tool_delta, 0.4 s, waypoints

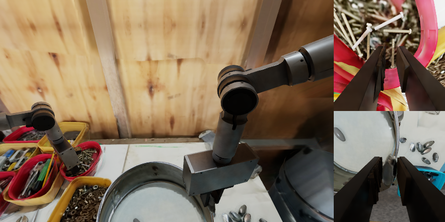R 107 416 212, 0 100 2, 97 -1 23, 20. L -391 568 408, 0 100 0, 74 0 -67, 16. Base. Camera 637, 0 57 82, 100 1 0

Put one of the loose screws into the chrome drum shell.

R540438618500501483480 L500500500500500500499 B500500500
